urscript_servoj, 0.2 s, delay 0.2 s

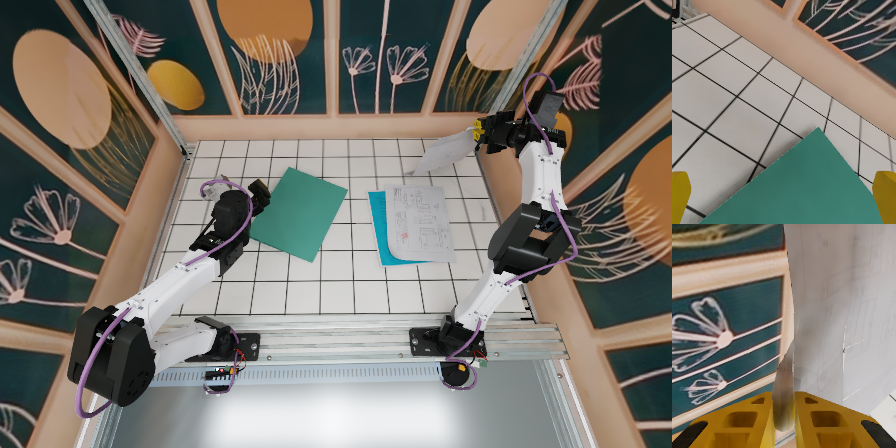R joints -19 112 109 -36 -34 71, 527 -413 276, 81 28 -52, -51 -8 -85, 8. L joints -21 68 38 5 -29 -41, 366 247 199, 92 16 -36, 32 -84 44, 93. Camera -106 -2 845, 50 -1 -87, -2 -100 0
servoj([-0.3355, 1.9504, 1.9098, -0.6282, -0.5993, 1.2477]) # right
rq_move(232) # right
servoj([-0.3657, 1.1816, 0.6677, 0.0899, -0.5059, -0.7086]) # left
rq_move(0) # left

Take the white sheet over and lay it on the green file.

servoj([-0.2062, 1.7337, 1.7372, -0.4249, -0.4476, 1.3818]) # right
rq_move(255) # right
servoj([-0.4378, 1.2172, 0.9032, -0.2064, -0.5203, -0.9675]) # left
